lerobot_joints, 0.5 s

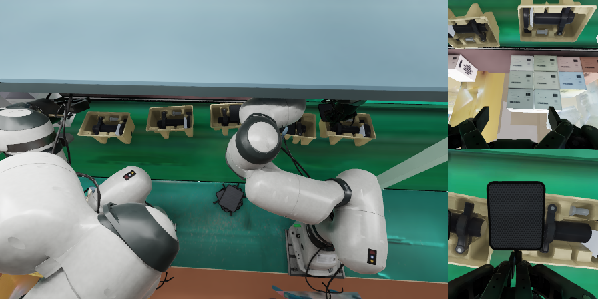R joints -101 -77 82 -141 77 97 -67, 435 -439 157, 3 -3 -100, 5 -100 3, 6. L joints 49 -57 0 -169 -65 135 -92, 344 536 384, 84 -2 -55, 1 100 -2, 89. Camera -107 -3 919, 46 4 -89, 5 -100 -2
{"right_j1.pos": -101.4, "right_j2.pos": -77.0, "right_j3.pos": 82.1, "right_j4.pos": -141.2, "right_j5.pos": 76.6, "right_j6.pos": 97.4, "right_j7.pos": -66.6, "right_grip.pos": 7, "left_j1.pos": 49.2, "left_j2.pos": -56.8, "left_j3.pos": -0.4, "left_j4.pos": -169.2, "left_j5.pos": -65.5, "left_j6.pos": 134.5, "left_j7.pos": -92.2, "left_grip.pos": 99}

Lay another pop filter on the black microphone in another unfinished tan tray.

{"right_j1.pos": -121.7, "right_j2.pos": -81.5, "right_j3.pos": 83.9, "right_j4.pos": -134.7, "right_j5.pos": 79.4, "right_j6.pos": 91.8, "right_j7.pos": -74.7, "right_grip.pos": 0, "left_j1.pos": 49.2, "left_j2.pos": -56.8, "left_j3.pos": -0.4, "left_j4.pos": -169.2, "left_j5.pos": -65.5, "left_j6.pos": 134.5, "left_j7.pos": -92.2, "left_grip.pos": 99}
